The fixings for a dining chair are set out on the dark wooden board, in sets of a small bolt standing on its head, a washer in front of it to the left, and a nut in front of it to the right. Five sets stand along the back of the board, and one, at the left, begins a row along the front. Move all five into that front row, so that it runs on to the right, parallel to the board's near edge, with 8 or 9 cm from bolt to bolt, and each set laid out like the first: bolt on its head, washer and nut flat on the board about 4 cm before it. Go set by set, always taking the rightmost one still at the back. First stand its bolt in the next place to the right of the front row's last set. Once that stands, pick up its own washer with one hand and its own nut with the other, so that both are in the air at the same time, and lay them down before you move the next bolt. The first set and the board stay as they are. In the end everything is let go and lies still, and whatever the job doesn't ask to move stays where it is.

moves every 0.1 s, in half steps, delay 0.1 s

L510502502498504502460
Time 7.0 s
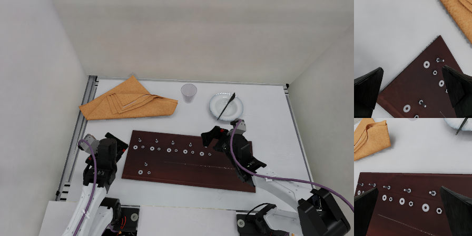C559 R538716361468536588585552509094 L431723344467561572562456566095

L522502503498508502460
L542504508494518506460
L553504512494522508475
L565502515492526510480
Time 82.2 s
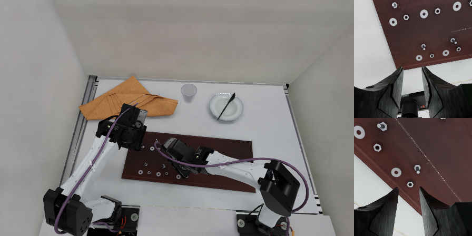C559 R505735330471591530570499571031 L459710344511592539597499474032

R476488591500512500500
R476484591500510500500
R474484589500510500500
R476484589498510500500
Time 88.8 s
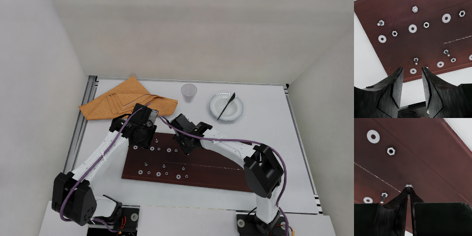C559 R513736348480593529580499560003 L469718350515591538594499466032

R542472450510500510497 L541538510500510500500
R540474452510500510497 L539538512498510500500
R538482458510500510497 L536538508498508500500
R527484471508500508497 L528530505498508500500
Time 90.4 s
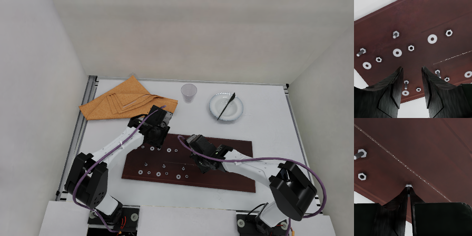C559 R528743333477592531580499560003 L480728356519591537590499457032

R494488504506500504497 L508508492
R494488504504500504497 L508508492
R494488504 L506508492
R494488502 L504508494
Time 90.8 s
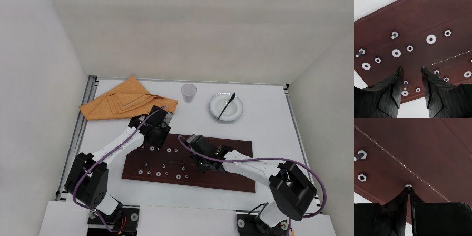C559 R527743333477592532580499560003 L481728356519591537590499456032

R494488502 L500508494
R496488502 L498506496
R498490502 L498504498
R500494502
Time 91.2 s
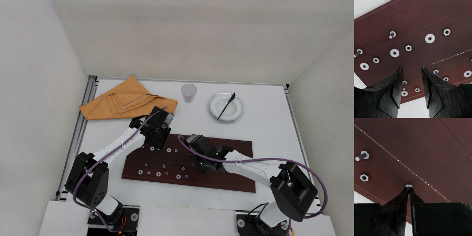C559 R527741333475591533580500561003 L481729355519591536590499456032

hold
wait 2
R502510500
R502520498
R502518498
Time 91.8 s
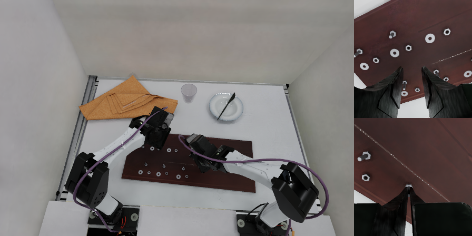C559 R527741333475591534580500560003 L481729355519591536590499456032

R502516498
R500510502500500498530
R500510500500500498530
R502510500500500498525
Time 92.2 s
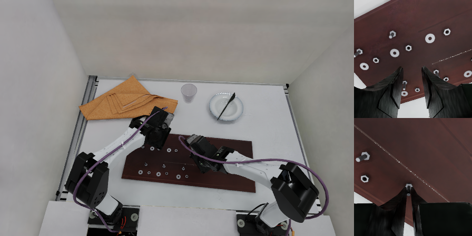C559 R527742333474590534580500560030 L481729355519591536590499456032

R504510498
R504510498
R504508498
R502506500
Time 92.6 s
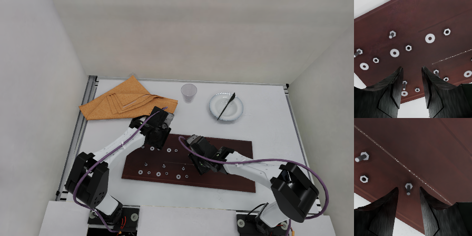C559 R527743333474590534580500560032 L481729355519591536590499456032

R502492500
R502478498
R502454498 L508504502
R500428500 L516510503500502500500
R501426512502506502500 L532518504500504500500
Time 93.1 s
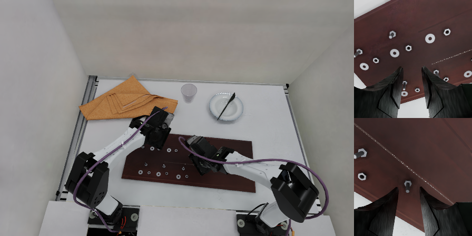C559 R528742332477592532580499560032 L481730355519591536590499456032

R503434520504510504500 L546524508
R519450529502518502500 L557530511502506500500
R528462537500524502500 L559532517
R526464539500522502500 L547516522506500496500
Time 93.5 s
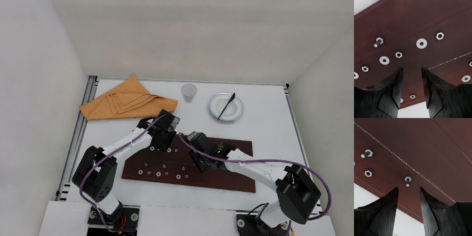C559 R528736334478591534582499557032 L487737354518593531587499451032

R526464543502524502500 L537512524508498494500
R524468539502522502500 L527506525510498494500
R522470539502522502500 L525510523510498494500
R520474533500518502500 L519510517508498496500
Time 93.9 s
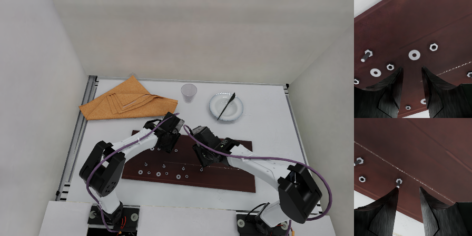C559 R531733339480591537588499548032 L491741356520592533587499450032

R515476529500516500500 L512514509
R513480525500514500500 L506516504
R515482525500514500500 L504518502
R515482523500512500500 L504514502
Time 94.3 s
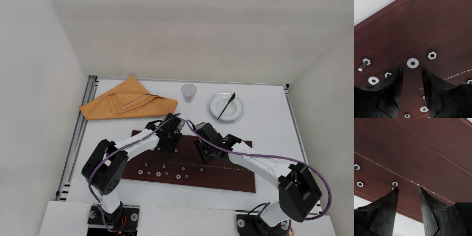C559 R533732341482591537590499543032 L492744357521592534586499450032

R511482522500510500500 L504512502
R507482518500508502500 L504512502
R505484516500506502500 L504512500
R507486514 L502512500
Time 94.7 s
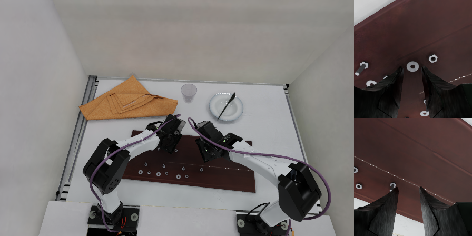C559 R534732342483591538591500541032 L492746357521591534586499450032

R505484514 L502508500
R503486512 L502504500
R500492506
hold
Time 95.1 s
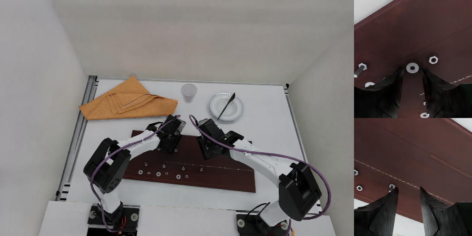C559 R534730344483591539592500539032 L492746357521592534586499450032

R502502496
hold
hold
hold
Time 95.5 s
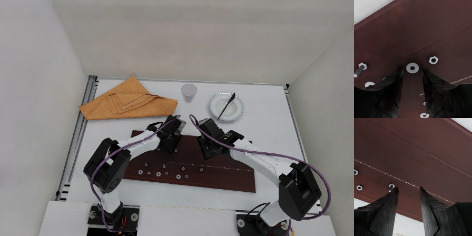C559 R534730344484591538592500539032 L492746357521591535587500450032

hold
hold
hold
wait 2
L502504500500502500478
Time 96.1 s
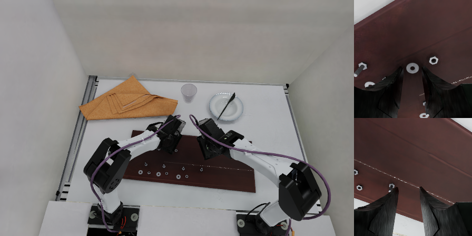C559 R534730344484591538592500539032 L492746357520591535587500451032

L502504500500502500478
L500506498498502500484
L500506496498502500492
L498490496498502500492
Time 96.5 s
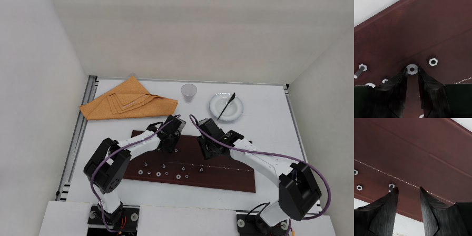C559 R534730344484591538592500539032 L493746357521591536587499451019

L498474496498500500492
R490502502500498500500 L484448491498498502490
R480504507500496500500 L471422485498494502490
R480504507 L471424485498494502490
R461506514502492500500 L461408486502490498490
R443502519504488502500 L449402488504486496490
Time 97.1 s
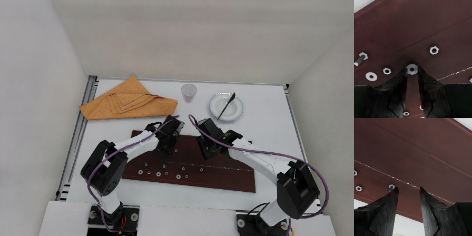C559 R534732344485592537592499539032 L490742354519592533587500451019

R445498519504488502500 L454416494504486496490
R431500521504484502500 L443422489504484498490
R421502522504482502500 L437434479502484500490
R407506528504478502500 L424438470498482500490
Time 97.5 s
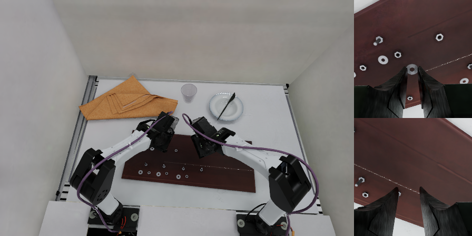C559 R526732348483592537590500543032 L484734353519591536590499457019

R401510525504476500500 L414436466498480500490
R403512525502474500500 L412438462498478502490
R403510525504474500500 L414444460498480502490
R407516522502474500500 L416448456496480502490
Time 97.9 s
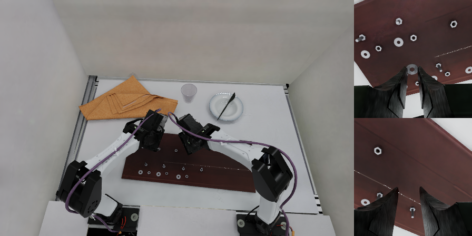C559 R512735353479591535586500550032 L474726350516591539594498466019

R417522516502476498500 L418452458496482502490
R438520507500480498500 L436460463496486502490
R454526500500482496500 L444466465496490502490
R464526498500484498500 L452470464494492502490
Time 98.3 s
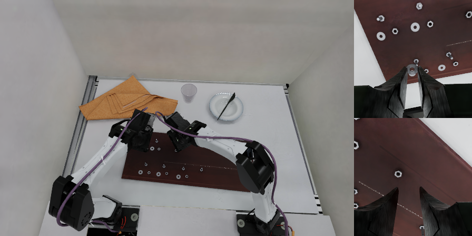C559 R503739356477591534583500556032 L465721347512590541597498474019

R464526500502486498500 L452472466496492502490
R466520500502486500500 L461472472496494502490
R468516500504488500500 L469474473
R470512501504490502500 L471476475498498502490
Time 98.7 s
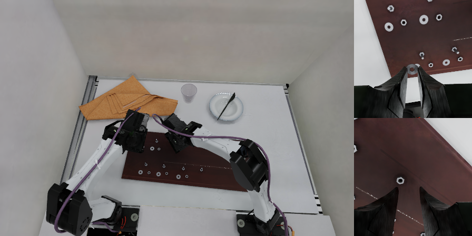C559 R501744356478592532581500558032 L460719345510591540598499479019

R472512501506490504500 L473474477
R474512501506492502500 L475474479
R478514499504492502500 L481476483
R482520495502492500500 L485480485
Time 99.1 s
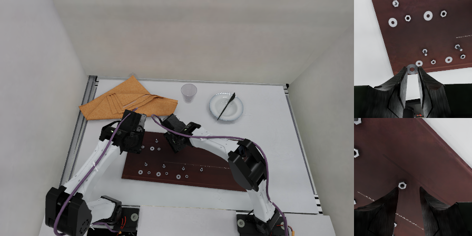C559 R500744357476591533581500559032 L458718344509591540598499481019

R484522493502492500500 L487482485
R486524491502492498500 L487482487
R488520491502492498500 L489482486
R489520486500492498500 L491482488
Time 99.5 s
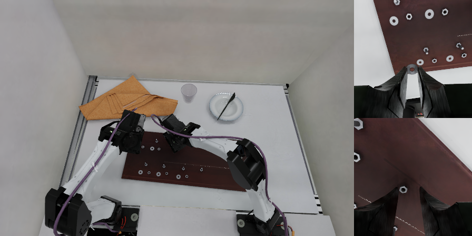C559 R499745358475591534581501559032 L457718343508592539598499480019

R491520486500492496500 L496484492
R493520484500492496500 L500488498
R493520484500492496500 L500492504
R493520484500492496500 L502492508
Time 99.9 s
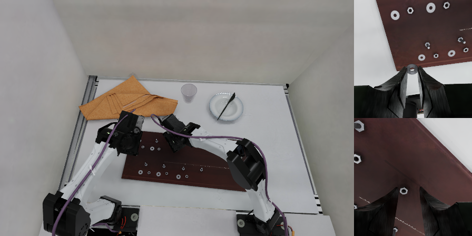C559 R499745358475590534581501559032 L456717341509592538598500479019

R495518486500492496500 L502492510
R498512492500494496500 L502494508
R500504498 L502498506
hold
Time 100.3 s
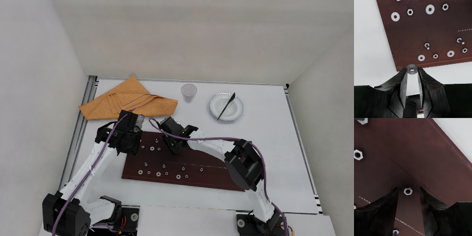C559 R498748356475591533579499562032 L456716342509591539598499479019

hold
hold
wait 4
R500500502500500500474
R500502502500500500474
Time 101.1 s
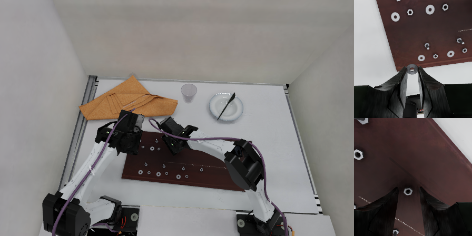C559 R498748356475591533578499562024 L456716342509592539598499479019

R502502502500502500482
R500502500498502502494
R500484500498502502494
R500468500498502502494
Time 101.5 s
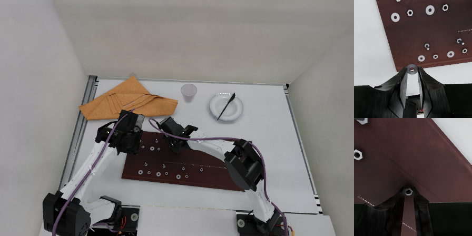C559 R498748356475591533578499562012 L456716342509591540598499479019

R510444490 L510502496
R519418479 L520502493500504500490
R534414464500500504490 L533504486500508500490
R544408452504500508490 L543506484498510500490
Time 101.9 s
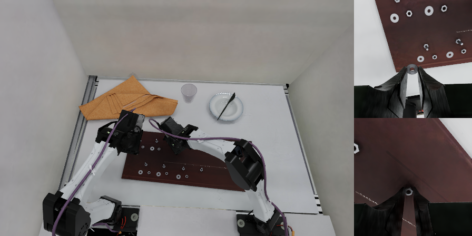C559 R501746354478593530578498562012 L458716342510591540597499477019

R555422439504500508490 L547508482498510500490
R561446433504500506490 L545508482498510502490
R557466433502498506490 L545508482500508502490
R555478435502498506490 L543508482502508502490
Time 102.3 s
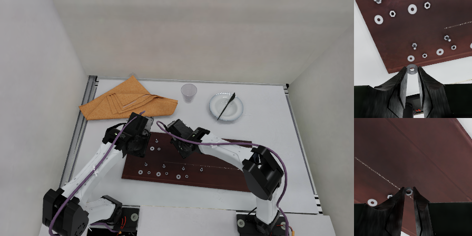C559 R511739344478593530578498563012 L466717339514592538595498469019

R551476441504500508490 L543506484502508502490
R549472444506500510490 L541508484500508502490
R547472444507500512490 L541510482500508502490
R547476442507500512490 L543508484500508502490
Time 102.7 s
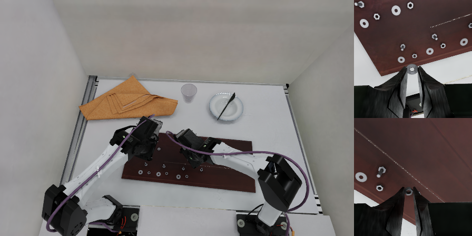C559 R521739334478593529577498564012 L473718336516592536593498463019

R547486444506500510490 L543506484502508502490
R542494450506500510490 L539504486502506502490
R530496463504502508490 L530502493502504502490
R517506477504504508490 L526498495504502500490
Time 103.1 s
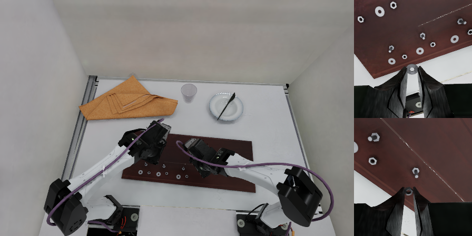C559 R529739325477593530576498565012 L480719334518592535590498457019

R507512488504504508490 L520498497504502500490
R506518490504504508490 L520498495
R504514492504504508490 L516500497
R498506498506504510490 L510500500
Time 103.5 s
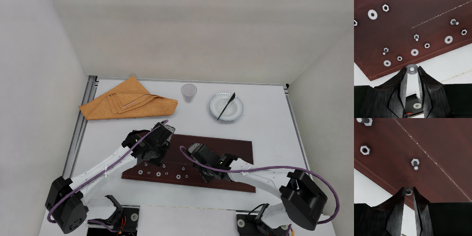C559 R532743323477593529575498566012 L483719333519592535589498455019

R492502502506504510490 L504498500
R492502502506504510490 L502496500
R492504502504504508490 L502496500
R494506502504504508490
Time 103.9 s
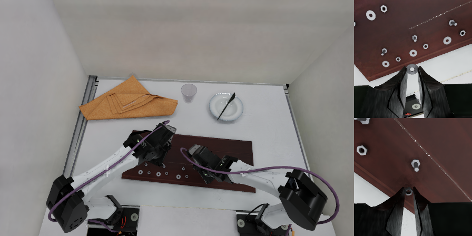C559 R531745323476592530575498566012 L483719333519592535590499456019

R496508500502504506490
R496506500502504506490
R498504498502504504490
hold
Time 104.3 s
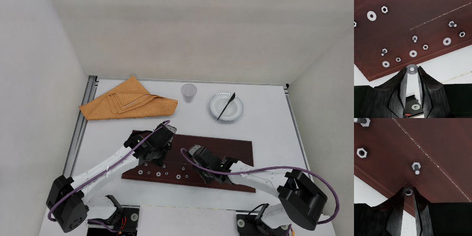C559 R531746323474591532576499566012 L483719333518591536590499456019

R500502498
R502502496
R502502496
R502502496
